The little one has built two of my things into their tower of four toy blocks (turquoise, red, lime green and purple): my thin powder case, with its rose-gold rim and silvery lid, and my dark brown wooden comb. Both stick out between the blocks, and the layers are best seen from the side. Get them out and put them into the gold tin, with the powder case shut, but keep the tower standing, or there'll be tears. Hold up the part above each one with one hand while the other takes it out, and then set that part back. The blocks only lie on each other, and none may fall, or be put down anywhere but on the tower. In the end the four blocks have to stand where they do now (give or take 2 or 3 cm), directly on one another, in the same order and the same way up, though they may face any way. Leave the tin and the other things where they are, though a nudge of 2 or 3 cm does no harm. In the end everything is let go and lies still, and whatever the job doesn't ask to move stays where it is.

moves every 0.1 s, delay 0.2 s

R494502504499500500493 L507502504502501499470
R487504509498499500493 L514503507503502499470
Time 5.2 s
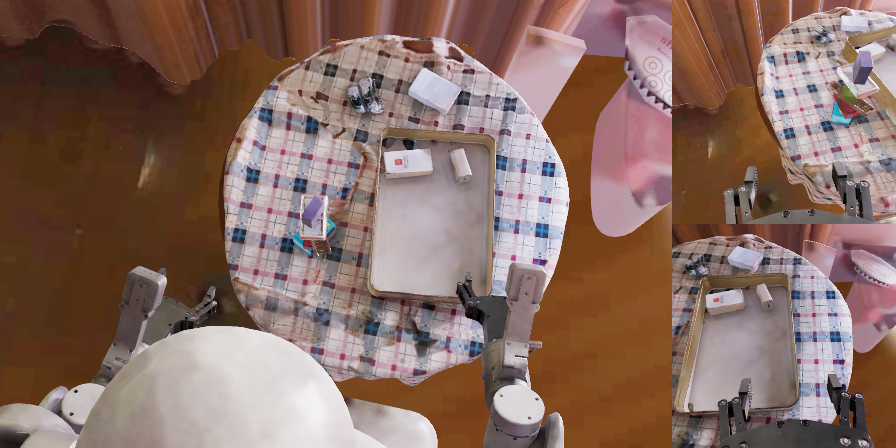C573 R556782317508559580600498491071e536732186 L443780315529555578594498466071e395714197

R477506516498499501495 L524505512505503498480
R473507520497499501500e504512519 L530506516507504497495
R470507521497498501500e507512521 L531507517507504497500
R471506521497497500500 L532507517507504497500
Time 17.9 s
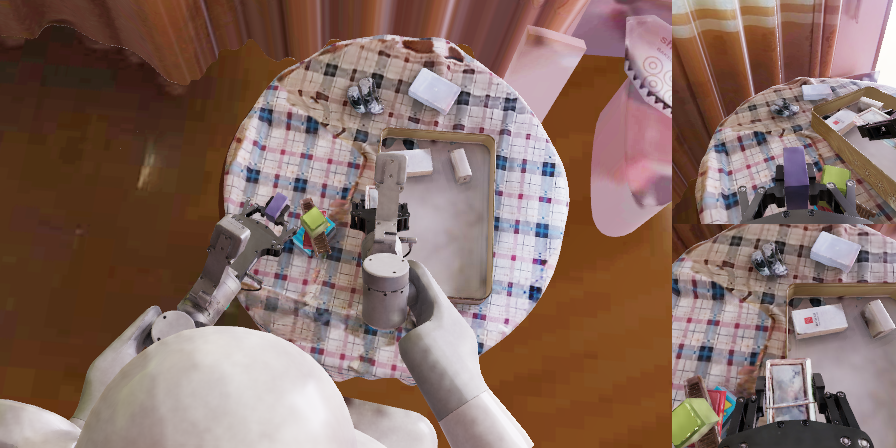C573 R516797352500571570600501499043e557740237 L476790348550524583586500449018e406741232

R526504504 L517503499
R525505504 L514502500
R529508504 L514503500
R539510505 L517502499
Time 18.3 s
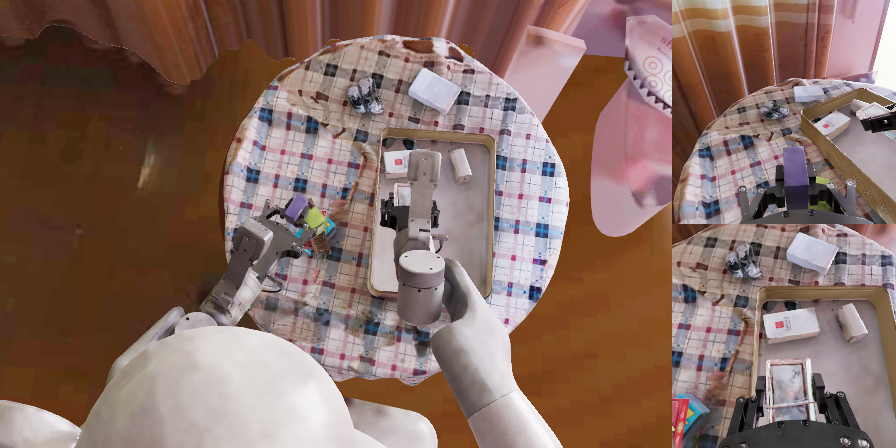C573 R527799354500571570600501499043e563738236 L483791348550524583586500449018e410742233

R525506503 L511501499
R520514503 L507501499
R519525503 L506502500
R523528501 L507502500
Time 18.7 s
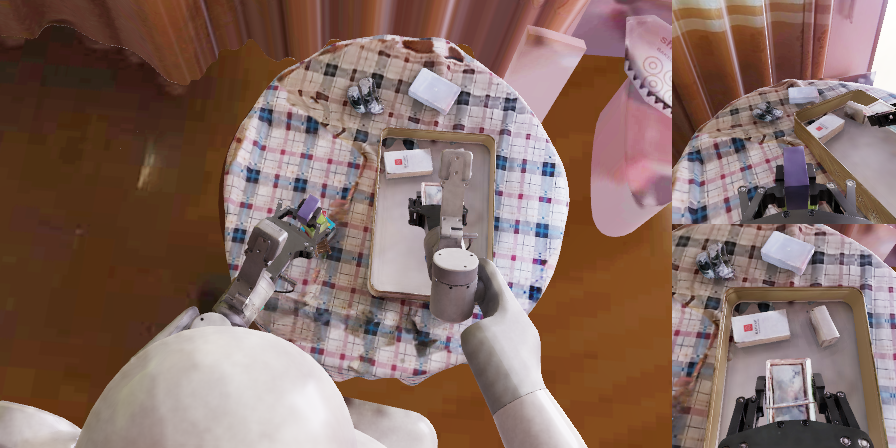C573 R538803356500571571600501498043e567736237 L487792348550524583586500449018e413743234

R513526500 L505503500
R505523500e490505503 L503504499
R499520500e489505503 L502503499
R500517499 L502502500e496500505
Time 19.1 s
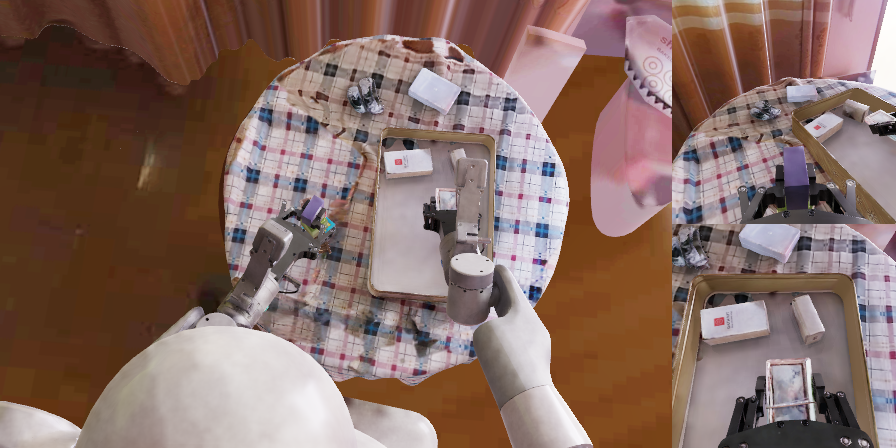C573 R544814356501571571600500499043e567736238 L489793348550524583586500449018e414744235

R501513499 L502501500e496500506
R500510500 L501502500
R499508500 L501502500
R499507500 L501502500
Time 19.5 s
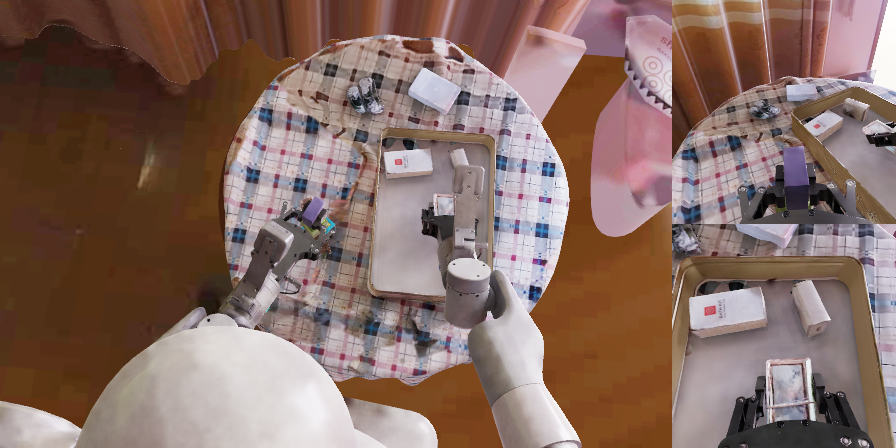C573 R544820356501571570600500498043e564737239 L489794348550524583586500448018e413744236

R499507500 L501501499
R500507500 L501502499
R499507500 L502502499
R499505500 L502501500
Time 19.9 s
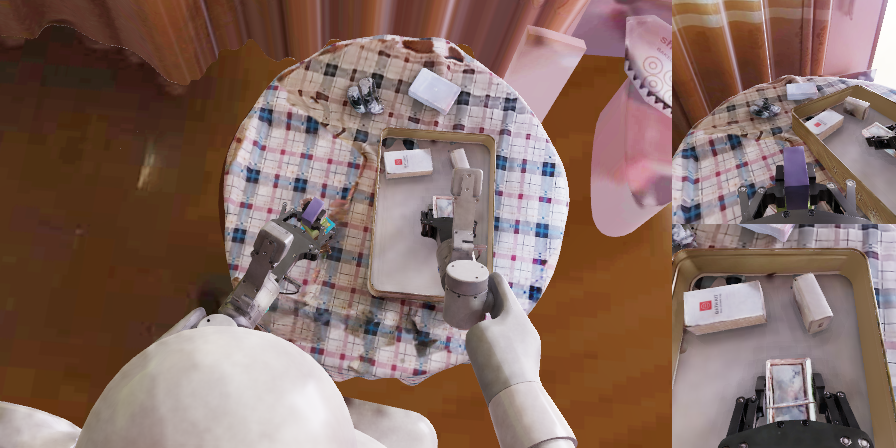C573 R544822356501571570600500498043e563738240 L489795348550524583586500449018e413744236

R499502500 L502499500
L502499500
L502500499
L502500499
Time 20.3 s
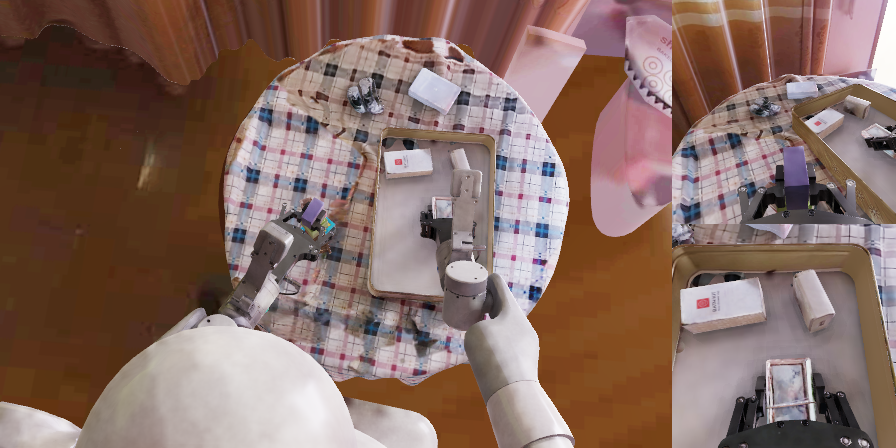C573 R544823356501571571600500498043e562738241 L489795348550524583586500448018e413744236

hold
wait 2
R499501499500500500516 L500500500500500500518
R500501500500501500516 L500500500500500500518
R500501499500501500511 L500500500500500500513
